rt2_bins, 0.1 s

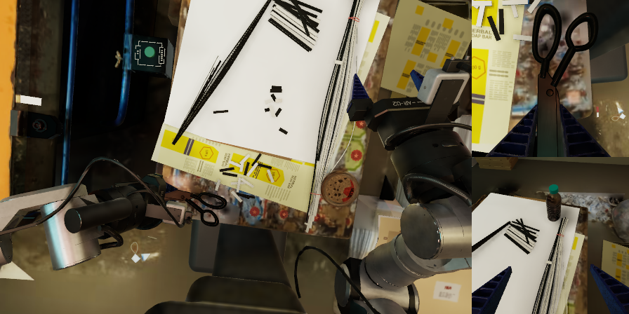R 443 -211 215, 81 13 -57, 16 -99 0, 103. L 136 191 43, -4 -42 -91, -100 8 1, 30. Camera 312 51 700, -9 -1 -100, 10 -99 0

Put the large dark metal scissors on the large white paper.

0 128 128 128 128 128 128 0 128 128 129 128 128 128 255
